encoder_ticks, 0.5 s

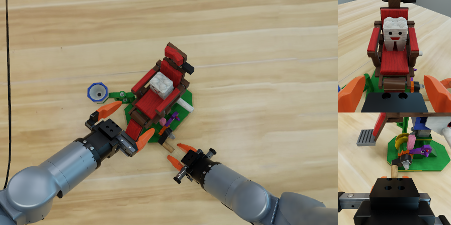R joints 64 115 -32 -42 -15 12, 258 -22 47, 54 54 -64, 70 -71 0, 29. L joints -49 98 -34 -36 3 -2, 317 62 159, 61 -63 -48, -71 -70 1, 85. Camera 138 1 756, 30 -2 -95, -8 -100 0
2775,3357,1685,1573,1879,2189,29,1496,3160,1666,1643,2086,2029,85

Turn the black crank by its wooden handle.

2770,3377,1674,1564,1883,2185,28,1496,3160,1666,1643,2086,2029,86
